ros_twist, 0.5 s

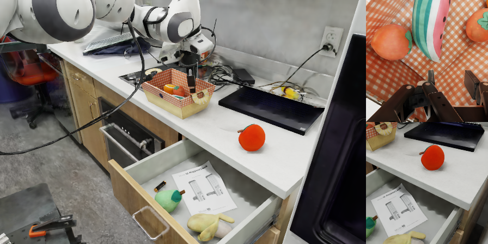R 775 296 289, 18 7 -98, 63 75 17, 45. Camera 179 -447 695, 51 69 -51, 81 -59 0

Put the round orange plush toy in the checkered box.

twist: {linear: {x: -0.017, y: -0.245, z: 0.053}, angular: {x: -0.06, y: 0.10, z: 0.07}}
gripper: {position: 0.065}
